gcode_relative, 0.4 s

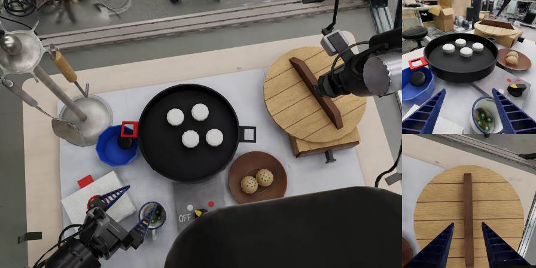R 446 -329 155, 40 15 -90, 35 -94 0, 49. L 239 153 129, 62 -72 -31, -74 -67 8, 79. Camera 140 26 967, 26 -4 -96, -16 -99 0

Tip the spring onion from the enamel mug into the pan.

T1 G91 G1 X-1.2 Y-0.3 Z-0.2 A0.1 B0.0 C-0.2 S49.7
T2 G91 G1 X-40.8 Y-0.4 Z-12.0 A3.4 B1.0 C11.3 S80.2
